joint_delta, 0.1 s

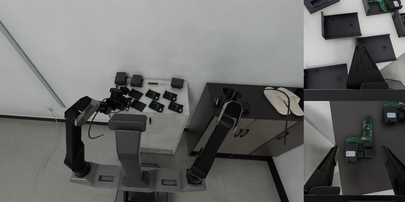R joints -29 119 -71 -10 14 -11, 464 -536 64, 75 -14 -65, -18 -98 -1, 69. L joints -29 115 -56 -28 -3 4, 432 88 78, 70 -46 -55, -55 -84 0, 0. Camera -218 -93 934, 60 3 -80, 6 -100 0

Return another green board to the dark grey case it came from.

R500500500500500500501
